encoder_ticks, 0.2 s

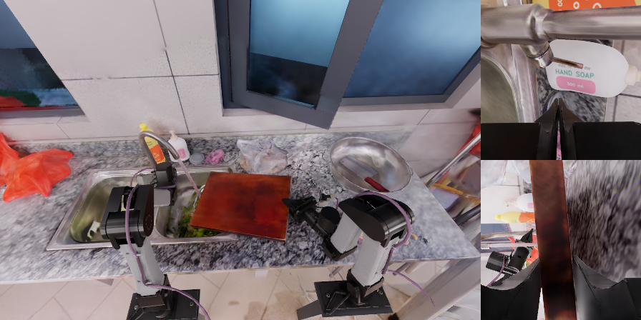R joints 20 108 9 90 -5 80, 319 -141 70, 89 42 -16, -8 -22 -97, 30. L joints 3 113 53 36 -23 -87, 519 368 80, 83 43 -37, 42 -3 91, 0. Camera -88 65 802, 66 -3 -75, -5 -100 -1
2277,3280,2149,3068,1988,2954,30,2078,3329,2653,2456,1788,1056,0

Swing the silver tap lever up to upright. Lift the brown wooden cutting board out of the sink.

2272,3310,2126,3056,1985,2980,0,2078,3329,2653,2456,1788,1056,0
